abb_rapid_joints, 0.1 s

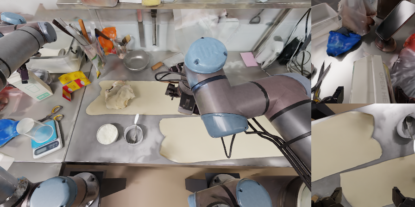R joints 106 -111 120 -109 -95 32, 338 -121 279, 21 -4 -98, 28 96 2, 87. L joints 102 -62 82 -94 -60 60, 528 716 175, -34 44 -83, 79 62 0, 87. Camera 63 -15 781, 46 1 -89, 1 -100 -1
T_ROB_R: MoveAbsJ [105.5,-111.4,119.7,-109.1,-94.9,32.2], vmax, fine, tool0;
T_ROB_R: g_MoveTo 87.1;
T_ROB_L: MoveAbsJ [101.8,-62.4,82.2,-93.5,-59.5,60.1], vmax, fine, tool0;
T_ROB_L: g_MoveTo 87.2;

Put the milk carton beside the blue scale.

T_ROB_R: g_MoveTo 87.6;
T_ROB_L: MoveAbsJ [101.9,-62.2,82.2,-93.1,-59.3,59.6], vmax, fine, tool0;
T_ROB_L: g_MoveTo 46.4;
